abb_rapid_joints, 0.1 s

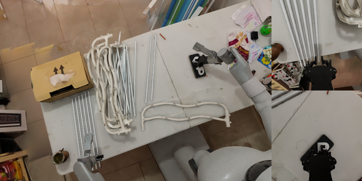R joints 36 32 -29 -59 2 51 46, 557 -309 42, 35 22 -91, 52 -85 0, 22. L joints -3 66 10 -75 0 60 -65, 312 556 65, 0 0 -100, -29 -96 0, 19. Camera 366 258 1231, 17 -9 -98, -46 -89 0
T_ROB_R: MoveAbsJ [36.5,32.3,-29.4,-59.0,1.8,50.6,46.0], vmax, fine, tool0;
T_ROB_R: g_MoveTo 21.7;
T_ROB_L: MoveAbsJ [-3.4,65.7,10.0,-74.7,0.1,60.0,-65.5], vmax, fine, tool0;
T_ROB_L: g_MoveTo 19.1;

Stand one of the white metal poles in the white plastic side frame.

T_ROB_R: MoveAbsJ [36.4,33.8,-29.2,-62.0,1.9,52.8,47.1], vmax, fine, tool0;
T_ROB_R: g_MoveTo 22.3;
T_ROB_L: g_MoveTo 18.1;
